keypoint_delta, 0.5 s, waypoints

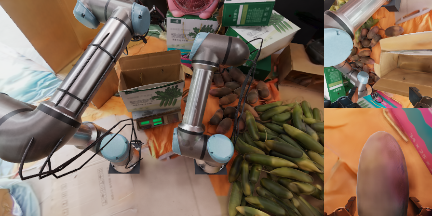R 200 1090 893, -27 96 -1, 59 17 79, 87. L -41 500 620, 49 87 10, -85 50 -15, 88. Camera 1128, -2 88 47, 100 2 0

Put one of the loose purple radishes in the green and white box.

R500499501524506531477493470 L500500500500500500500500500
